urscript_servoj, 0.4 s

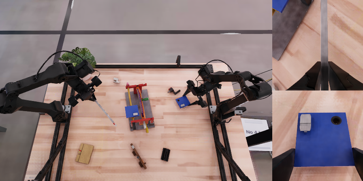R joints -69 85 25 -32 -45 -93, 111 -288 31, -27 65 -71, 92 38 0, 64. L joints 30 65 59 -69 21 78, 47 237 199, -20 -41 -89, -63 75 -20, 8. Camera -303 8 1029, 43 1 -90, 1 -100 -1
servoj([-1.2092, 1.4828, 0.4342, -0.5586, -0.7800, -1.6237]) # right
rq_move(51) # right
servoj([0.5158, 1.1308, 1.0350, -1.2056, 0.3653, 1.3580]) # left
rq_move(230) # left

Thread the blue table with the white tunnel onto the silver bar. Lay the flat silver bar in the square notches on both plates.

servoj([-1.1499, 1.3884, 0.5608, -0.6816, -0.7467, -1.4887]) # right
rq_move(182) # right
servoj([0.3560, 1.1578, 1.0873, -0.9188, 0.0897, 0.6022]) # left
rq_move(255) # left
